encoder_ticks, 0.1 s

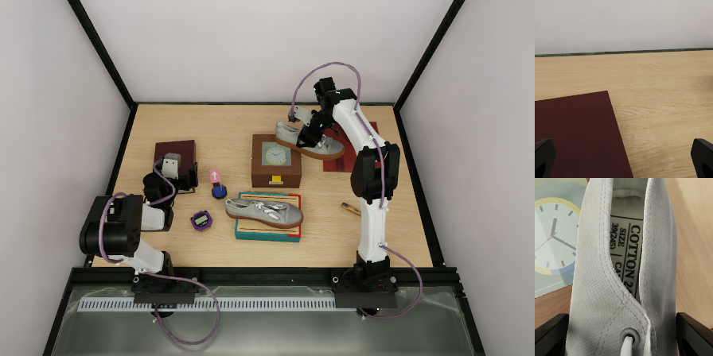R joints 13 127 119 -67 -21 -52, 464 -134 149, 17 40 -90, 93 -36 1, 69. L joints 3 89 13 61 12 0, 367 282 119, 95 -18 -24, -17 -98 4, 92. Camera -179 -1 961, 50 -1 -86, 0 -100 1
2198,3490,3399,1289,1814,1453,69,2076,3060,2200,2747,2183,2050,92

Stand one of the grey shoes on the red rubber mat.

2152,3427,3351,1355,1827,1516,29,2076,3060,2200,2747,2183,2050,92
